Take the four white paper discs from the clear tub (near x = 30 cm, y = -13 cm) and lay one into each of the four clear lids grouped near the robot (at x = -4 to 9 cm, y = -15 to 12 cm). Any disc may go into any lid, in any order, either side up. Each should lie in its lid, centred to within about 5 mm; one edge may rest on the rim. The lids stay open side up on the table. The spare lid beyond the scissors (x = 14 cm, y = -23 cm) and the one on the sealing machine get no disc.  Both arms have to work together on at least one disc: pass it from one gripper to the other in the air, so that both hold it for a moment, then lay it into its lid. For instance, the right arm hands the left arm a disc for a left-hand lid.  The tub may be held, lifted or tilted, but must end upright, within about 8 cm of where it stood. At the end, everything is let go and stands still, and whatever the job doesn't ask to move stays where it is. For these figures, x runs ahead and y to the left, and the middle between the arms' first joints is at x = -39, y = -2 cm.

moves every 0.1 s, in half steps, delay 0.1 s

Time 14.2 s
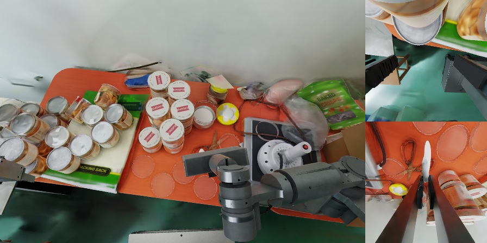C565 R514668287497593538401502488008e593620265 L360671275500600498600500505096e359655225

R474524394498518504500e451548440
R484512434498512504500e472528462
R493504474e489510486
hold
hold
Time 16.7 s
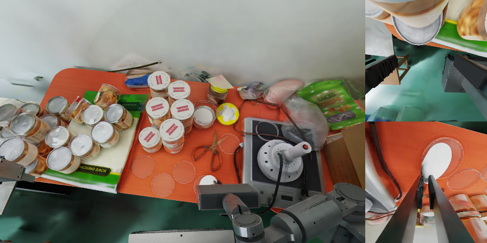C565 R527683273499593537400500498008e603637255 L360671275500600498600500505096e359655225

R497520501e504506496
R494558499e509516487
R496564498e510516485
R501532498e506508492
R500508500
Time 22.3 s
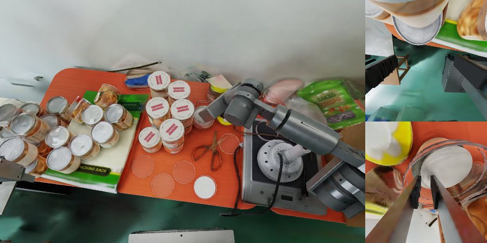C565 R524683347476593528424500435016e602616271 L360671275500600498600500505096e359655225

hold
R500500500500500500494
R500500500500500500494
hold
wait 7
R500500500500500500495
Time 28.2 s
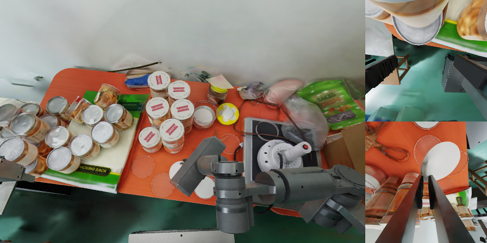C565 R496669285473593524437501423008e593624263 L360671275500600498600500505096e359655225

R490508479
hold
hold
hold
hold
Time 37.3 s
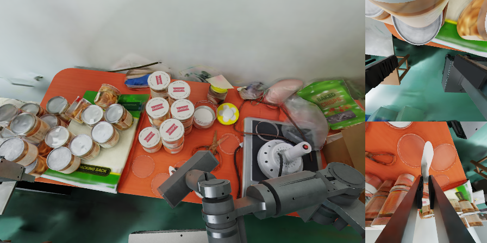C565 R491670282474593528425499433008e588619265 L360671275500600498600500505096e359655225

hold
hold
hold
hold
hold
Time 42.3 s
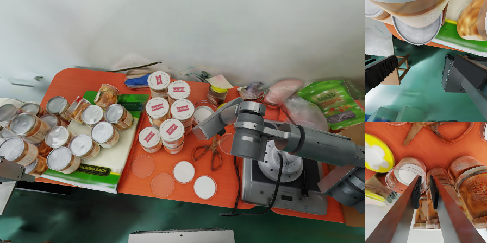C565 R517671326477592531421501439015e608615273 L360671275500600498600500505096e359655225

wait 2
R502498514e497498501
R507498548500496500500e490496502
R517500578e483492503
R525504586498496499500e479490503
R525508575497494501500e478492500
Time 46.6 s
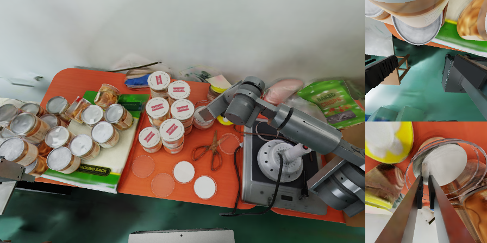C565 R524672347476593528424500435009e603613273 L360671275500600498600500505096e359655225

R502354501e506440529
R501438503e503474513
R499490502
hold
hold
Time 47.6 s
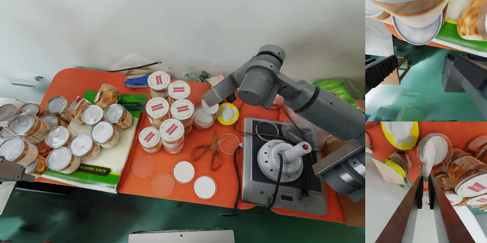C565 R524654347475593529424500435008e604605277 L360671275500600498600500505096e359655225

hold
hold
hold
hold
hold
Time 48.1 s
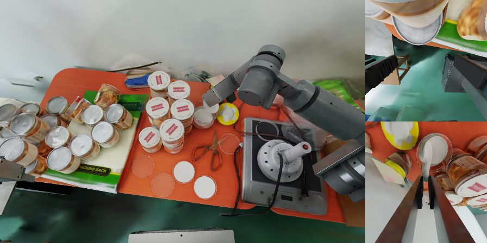C565 R524654347475593529424500435008e604605277 L360671275500600498600500505096e359655225

R495498487498500499500e496504498
R486496451494502499500e489516490
R476490412488504501500e482532482
R475482387485508499500e477540475
R484474378485512499500e470546470
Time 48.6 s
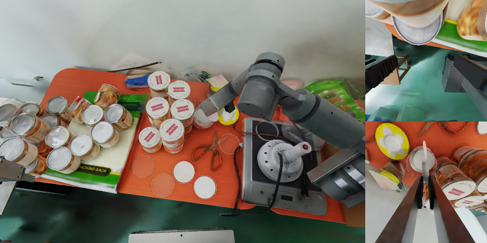C565 R521652329478595522421496439008e601611274 L360671275500600498600500505096e359655225

R498470386488514501500e475550465
R510470402490516502500e478548467
R514476427492514503500e481536471
R509486460496508503500e489522481
R503494486e496508494
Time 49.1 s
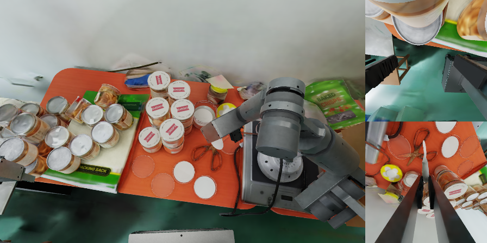C565 R523645307480596517414490450008e595620267 L360671275500600498600500505096e359655225

hold
hold
hold
hold
hold
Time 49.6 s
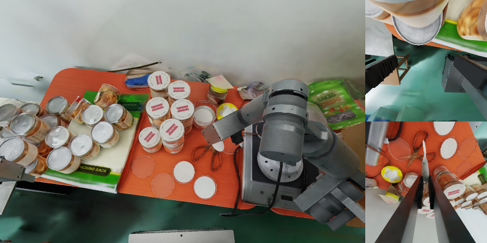C565 R523645307479596517414490450008e594621266 L360671275500600498600500505096e359655225

hold
hold
hold
R477518489e483506489
R414562458502502496500e438522458
R348602414508502493500e389536418
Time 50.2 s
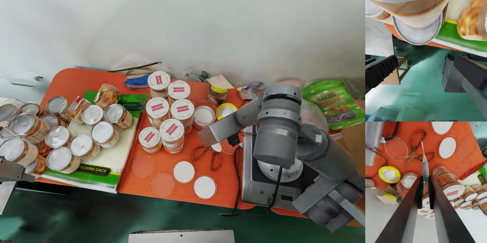C565 R515651303481596518413492451008e587623260 L360671275500600498600500505096e359655225

R311610373514498494500e366536387
R308590352517494497500e370526371
R334558358519492503500e391514377
R397524402512494504500e437506420
R464506460e476500468
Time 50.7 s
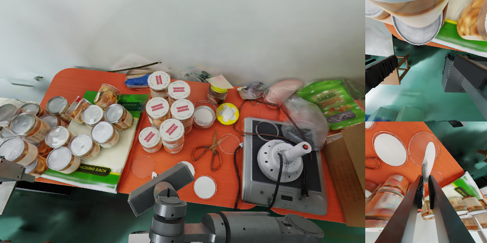C565 R471671272481593532414500448008e562629236 L360671275500600498600500505096e359655225

R495500493
hold
hold
hold
hold
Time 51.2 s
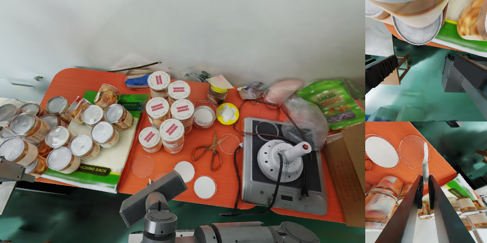C565 R471671271481593532415500448008e559629233 L360671275500600498600500505096e359655225

hold
hold
hold
hold
hold
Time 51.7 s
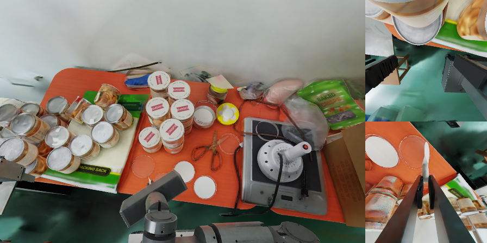C565 R471671271481593532415500448008e559629233 L360671275500600498600500505096e359655225

hold
hold
hold
hold
R526528520e530522508
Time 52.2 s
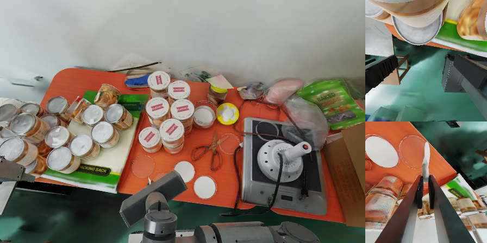C565 R471671271481593532415500448008e562631233 L360671275500600498600500505096e359655225

R581576553e583558521
R597584557e595562520
R553544528e549530509
R511510505
hold
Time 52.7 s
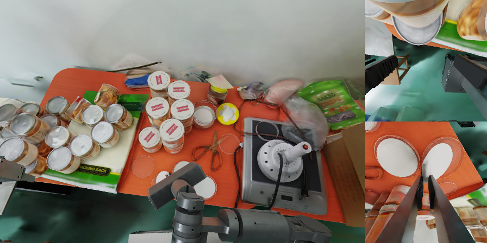C565 R485683280481593532415500448008e573639236 L360671275500600498600500505096e359655225

hold
hold
hold
R498520499e504506496
R496558496e507514486
R496564494e508516484
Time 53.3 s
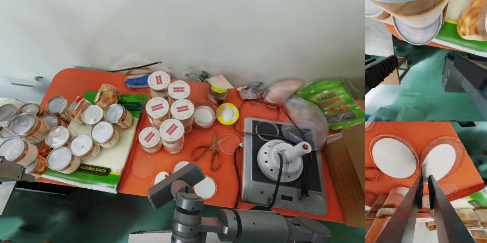C565 R484689280480593532415500448008e573639235 L360671275500600498600500505096e359655225

R500532496e504508491
R501506498
hold
hold
hold
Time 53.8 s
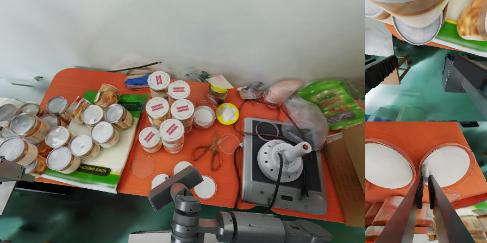C565 R484693279481593532415500448008e574641234 L360671275500600498600500505096e359655225

R500488500500500500514
R500476500500500500507
R499472502
R499476502e503488521
R500488500e506492519
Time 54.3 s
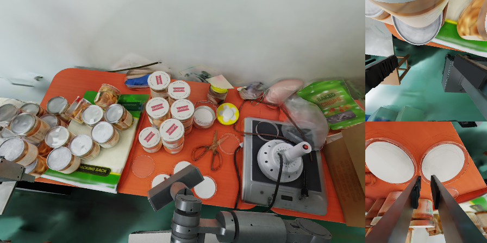C565 R484688279481593531415500448016e574640235 L360671275500600498600500505096e359655225

R501496503
hold
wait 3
R505500507500496500500e507500508
R522500528499490497500e523496527
R542498554498482495500e538488550
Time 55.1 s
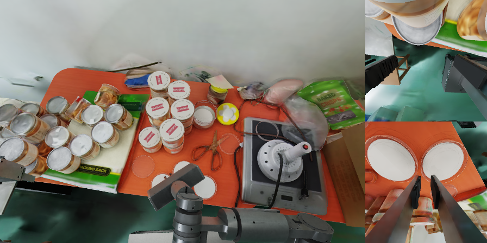C565 R486688281480593531417501445016e578637241 L360671275500600498600500505096e359655225

R559492576496474494500e558478569
R571482591496468494500e570470579
R581466598498466495500e582460583
R585454595500466500500e588454579
R583446590501466503500e592452572
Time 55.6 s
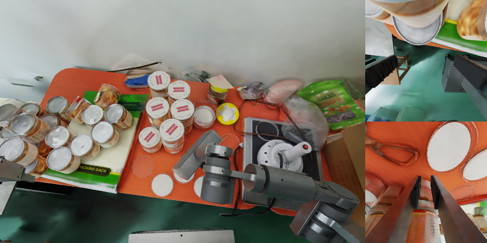C565 R504681304475595521438501421016e595629259 L360671275500600498600500505096e359655225

R577442578501470503500e582450560
R567442564502474505500e573454547
R550452547502480505500e557464533
R531470528504490502500e533478519
R513488511e513492506
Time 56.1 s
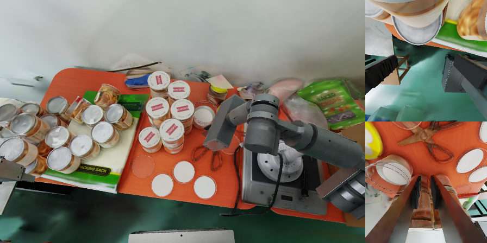C565 R519668318468593516457501410016e611620270 L360671275500600498600500505096e359655225

hold
hold
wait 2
R499502506500498500500e497496501
R495506524500492500500e488490505
R490510544503486499500e479482507
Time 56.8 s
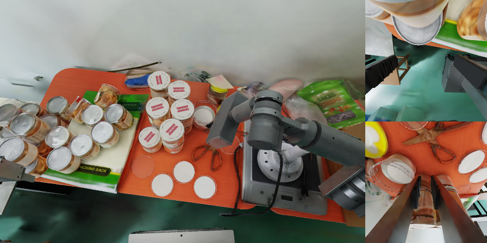C565 R519669320468593515460501408016e611617272 L360671275500600498600500505096e359655225

R488510561505482498500e472476511
R491510573507478499500e467470513
R497508579509478500500e470468512
R500506576512482499500e471470510
R504502569512484499500e473472509
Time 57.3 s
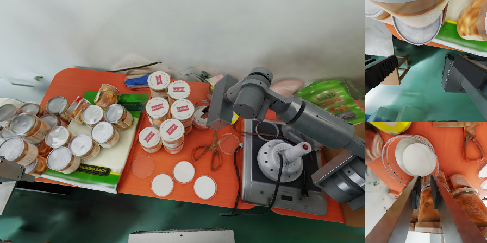C565 R517672340466592516479509403016e604611274 L360671275500600498600500505096e359655225

R507500555509488500500e479478507
R504498533504494500500e487486505
R501498512e493494501
hold
hold
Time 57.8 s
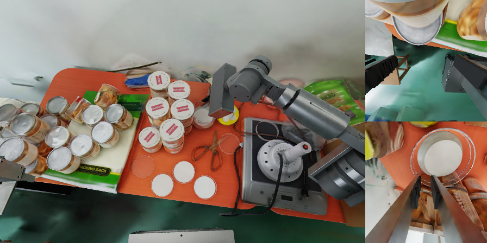C565 R518672348465592518484513402016e600607275 L360671275500600498600500505096e359655225

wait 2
R499528502e495510493
R498576504e481526484
R500584500e480528481
R501542498e491514491
R501508498
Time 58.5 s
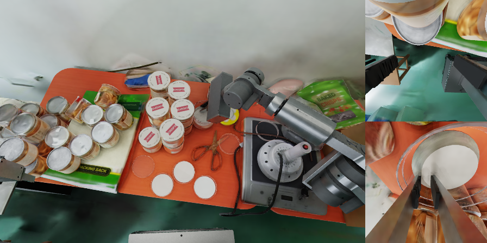C565 R518685348465592518484513402016e597611273 L360671275500600498600500505096e359655225

hold
hold
hold
R500500500500500500491 L500492496500500500460
R500500500500500500491 L499482493500500500460
L501482494500500500460
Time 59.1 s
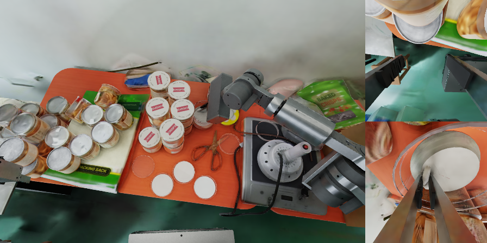C565 R518685348465592518485513402009e597611273 L360669274500600498600501504060e359655226

L501484494500500500461
L501484494500500500480
L502486496500500500494
Re495512493 L502488496
Re493514492 L500490496e490496502
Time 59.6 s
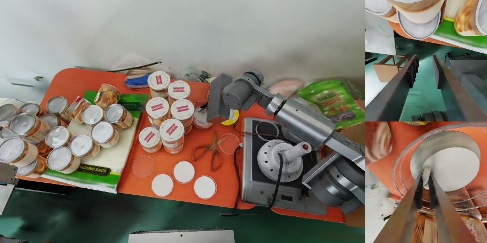C565 R519685349465592518485513402009e597611272 L360665273499600497600501504023e360654228

R496500498 L500490496e487496503
L499492497
L501492498
L500492496
L501494498
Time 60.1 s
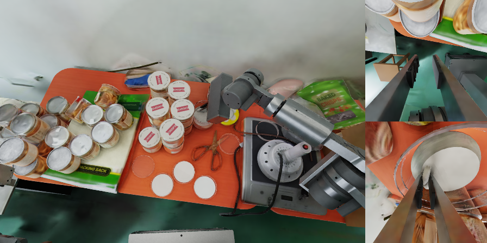C565 R518685348465592518485513402009e596612272 L360663271499600497600501504023e359653229

L501496498
L501494498
Re495512493 L501494498e487498500
Re493512492 L501496498e485498499
R496500498 L496496498
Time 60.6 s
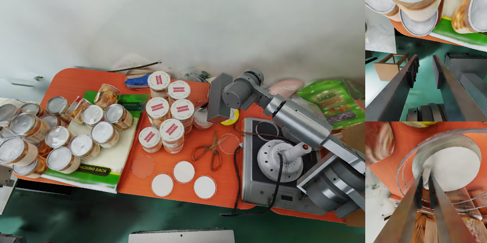C565 R518685348464592518485513402009e595613271 L361662271500600497600501504023e358652230

L498496499
L501496498
L501496498
L501496498
L501496498e485496499
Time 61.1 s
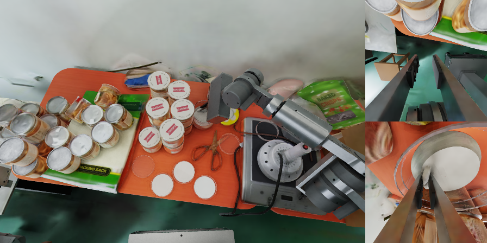C565 R518684348465592518485513402009e594614271 L361660270499600497600501504023e357652231

L501496498e480496499
L496496498
Re495510493
Re495510493
R497500496
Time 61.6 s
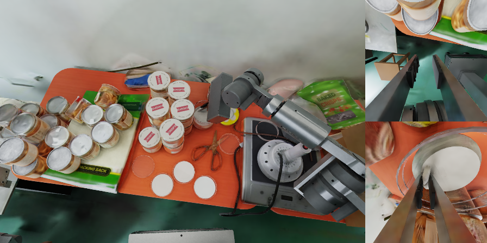C565 R518685348465592518485513402009e594614270 L361660270499600497600501504023e355651231

hold
hold
hold
hold
hold
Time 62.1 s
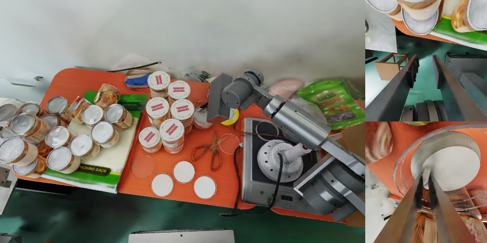C565 R518685348465592518485513402009e595612271 L360660270499600497600501504023e355651231

R496458507502500501500e510484512
R492370512e531442537
R500322504e547410554
R510366498e543428539
R509442500e519468516
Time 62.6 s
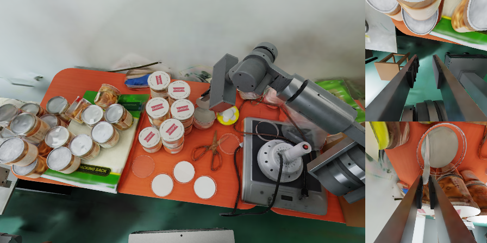C565 R517659348464592518485513402009e599603277 L360660270499600497600501504023e355651231

R504490502
hold
hold
hold
hold
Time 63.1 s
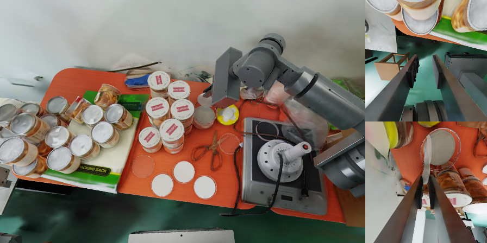C565 R518655348464592518485514402009e602600279 L360660270499600497600501504023e355651231

hold
hold
hold
hold
hold
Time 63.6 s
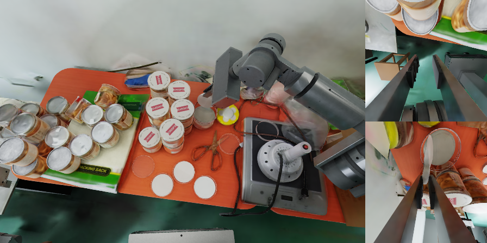C565 R518655348464592519485514402009e602600279 L360660270499600497600501504023e355651231

hold
hold
hold
R499498488498502499500e500498500
R501492462494504495500e509504500
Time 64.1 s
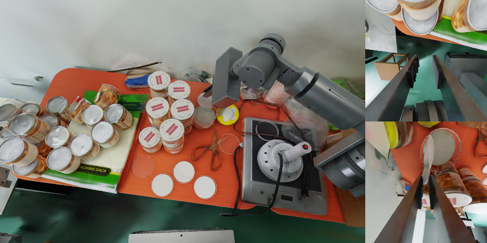C565 R518655348464592518484513402009e602600279 L360660270499600497600501504023e355651231

R507488436490508493500e518508500
R513484419493512492500e527514500
R519486420494512490500e530516499
R519490434495510491500e522510500
R514492458498506495500e516508499
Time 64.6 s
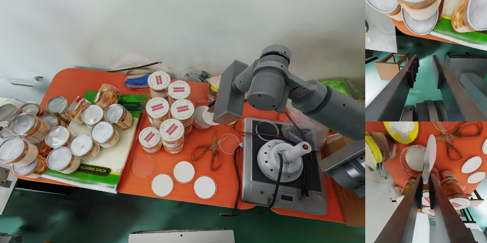C565 R522651327474596515475508404009e607603279 L360660270499600497600501504023e355651231

R507498486e507504499
hold
hold
hold
hold
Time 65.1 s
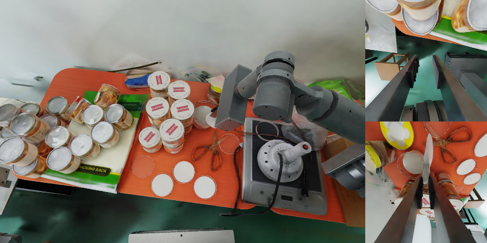C565 R523651326475596515474508404009e608604278 L360660270499600497600501504023e355651231

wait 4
R492500489e495506497
R472504457500506500500e481520488
R448504421499512502500e462538477
R433500396497514505500e450552466
R430494385497516510500e444556459
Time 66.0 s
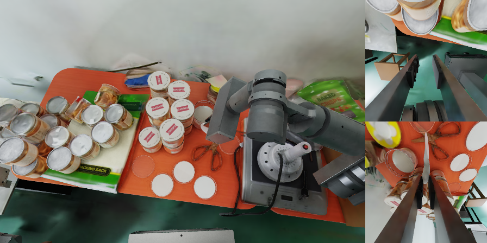C565 R513651311475595516466507406009e602610274 L360660270499600497600501504023e355651231

R435486383498520513500e443558452
R445480395497522514500e448552452
R458480417496518513500e460538460
R478486449496510507500e475522474
R492494480e489508490
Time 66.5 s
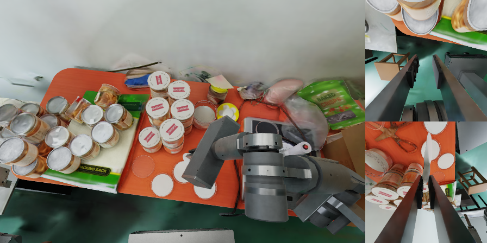C565 R502646287468593519450500414009e591622264 L360660270499600497600501504023e355651231

R497498496
hold
hold
hold
hold
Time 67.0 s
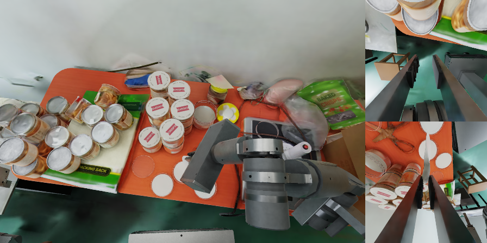C565 R501646287468593519449500414009e590622263 L360660270499600497600501504023e355651231

hold
hold
hold
L527500509504502500500e515502501
L599502531514510498500e553506506
